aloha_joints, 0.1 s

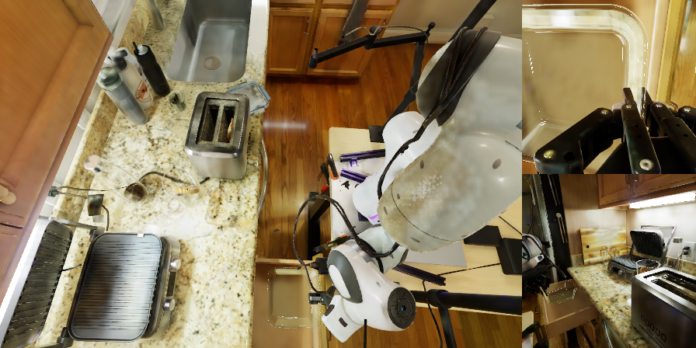R joints 30 9 25 -156 -69 164 28, 202 332 16, 25 1 -97, -97 -5 -25, 9. Camera 380 305 859, 3 -40 -91, -100 -8 0
[0.517, 0.152, 0.431, -2.722, -1.207, 2.858, 0.486, 0.11]

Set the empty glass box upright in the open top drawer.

[0.569, 0.397, 0.357, -2.554, -1.443, 2.826, 0.695, 0.00]
